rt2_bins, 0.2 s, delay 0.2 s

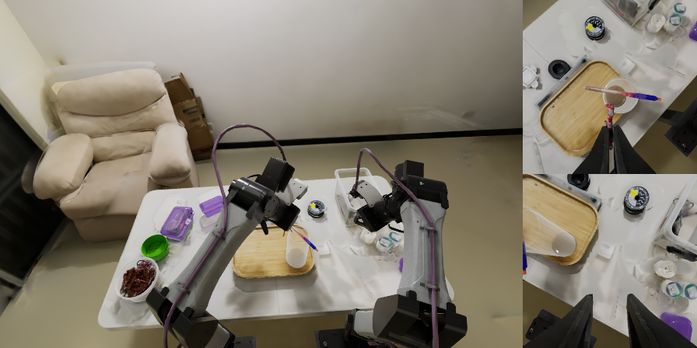R 259 -247 302, 39 22 -90, 47 -88 -2, 28. L 264 -23 341, 35 -40 -85, -71 -70 3, 3. Camera -109 57 893, 70 -2 -71, -6 -100 -3

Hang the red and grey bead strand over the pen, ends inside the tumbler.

0 128 128 128 128 128 128 176 129 121 128 128 128 123 255
